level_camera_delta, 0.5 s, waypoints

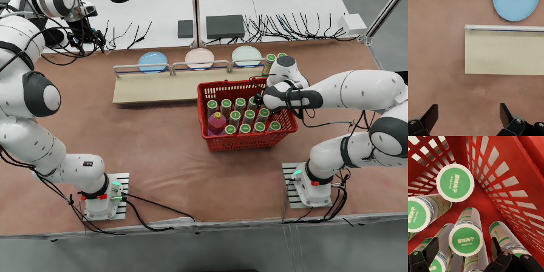R 293 998 623, 0 100 -1, 84 0 -54, 79. L -535 767 811, 0 100 -9, 100 0 8, 89. Camera 1165, -2 90 44, 100 2 0

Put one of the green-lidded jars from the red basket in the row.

R500521501500500500499 L500500500
